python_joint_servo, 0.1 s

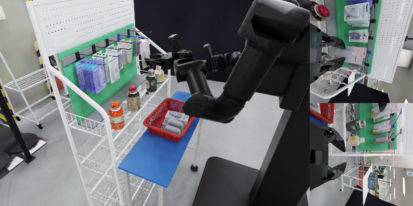R joints 38 -29 0 -116 -27 2 -12, 413 -327 87, 96 0 -30, 0 -100 0, 56. L joints -16 16 -54 -110 35 15 50, 531 -66 225, 96 -22 -15, -20 -97 14, 33. Camera 50 872 618, 36 -76 -54, -91 -42 0
right.servo_j([0.670, -0.504, -0.005, -2.022, -0.476, 0.031, -0.212])
right.gripper.move(0.056)
left.servo_j([-0.280, 0.275, -0.949, -1.912, 0.606, 0.267, 0.864])
left.gripper.move(0.033)

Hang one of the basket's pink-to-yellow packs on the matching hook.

left.servo_j([-0.314, 0.246, -0.981, -1.849, 0.596, 0.220, 0.894])
left.gripper.move(0.019)
